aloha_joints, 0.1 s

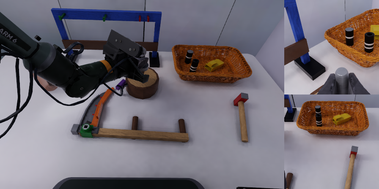R joints -6 -2 -28 6 63 -8, 109 -299 274, 87 -1 -50, 0 -100 2, 100. L joints -36 117 -47 7 -53 -1, 380 -28 145, 69 -69 -24, -71 -71 0, 12. Camera -19 -18 439, 65 -3 -76, 0 -100 3
[-0.635, 2.041, -0.818, 0.125, -0.918, -0.018, 0.12, -0.106, -0.034, -0.486, 0.104, 1.099, -0.134, 1.00]

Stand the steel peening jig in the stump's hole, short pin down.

[-0.617, 2.076, -0.856, 0.140, -0.890, -0.022, 0.00, -0.106, -0.034, -0.486, 0.104, 1.099, -0.134, 1.00]
